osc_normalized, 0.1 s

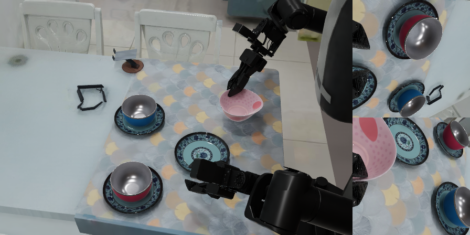R 317 -171 93, 48 53 -70, 46 -83 -32, 5. L 407 226 130, 64 -49 -59, -15 -83 53, 31. Camera 343 879 995, 11 -70 -70, -99 -15 0

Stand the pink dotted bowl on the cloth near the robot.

[-0.044, 0.061, -0.009, 0.003, 0.005, 0.002, 1.00, 0.000, 0.000, 0.000, 0.000, 0.000, 0.000, 0.30]
